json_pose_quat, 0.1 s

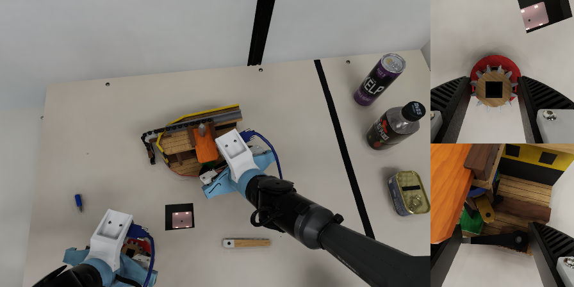R 348 -83 52, 59 26 -77, 40 -92 0, 72. L 168 131 61, 26 -10 -96, -36 -93 0, 48. Camera 121 -39 710, 38 -4 -92, -11 -99 0
{"right": {"position": [0.348, -0.083, 0.052], "rotation": [0.070, -0.920, -0.193, -0.334], "gripper": 0.072}, "left": {"position": [0.168, 0.131, 0.061], "rotation": [0.027, 0.973, -0.181, 0.139], "gripper": 0.048}}

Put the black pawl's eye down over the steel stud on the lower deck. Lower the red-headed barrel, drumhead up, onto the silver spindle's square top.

{"right": {"position": [0.347, -0.082, 0.047], "rotation": [0.071, -0.922, -0.196, -0.326], "gripper": 0.031}, "left": {"rotation": [0.027, 0.973, -0.182, 0.138], "gripper": 0.004}}
